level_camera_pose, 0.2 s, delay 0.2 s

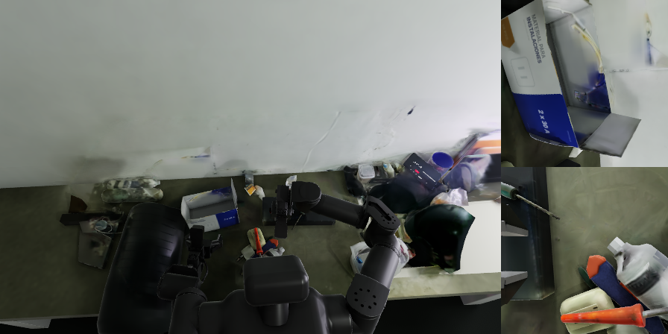R 100 1137 527, 3 99 12, -99 2 11, 37. L -209 1137 456, 7 57 82, 100 1 -10, 107. Camera 1290, -2 82 57, 100 2 0
R525784382503599512401502511037 L448784364507557582600501490107

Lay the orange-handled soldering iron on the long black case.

R504790365501600492401500490038
